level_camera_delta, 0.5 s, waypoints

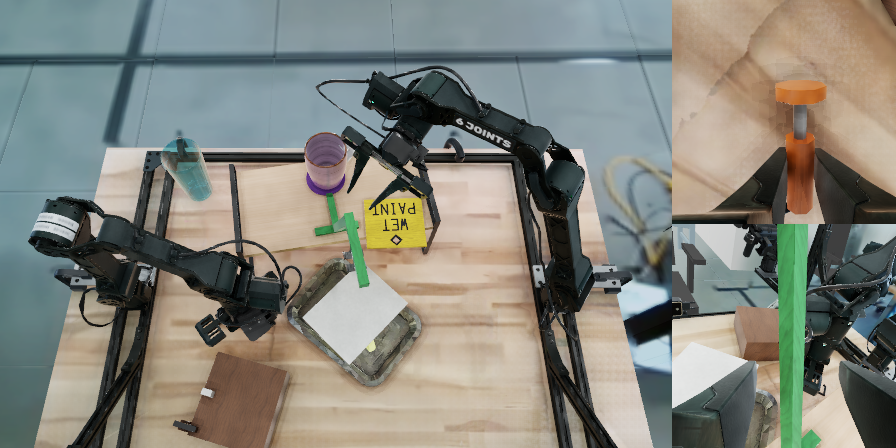R 38 776 419, -59 28 -75, -80 -28 53, 44. L -203 1039 268, 3 100 -5, -79 -1 -62, 13. Camera 1072, -1 91 43, 100 1 0

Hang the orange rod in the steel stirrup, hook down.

R500501499500500501501 L500483500500499500489
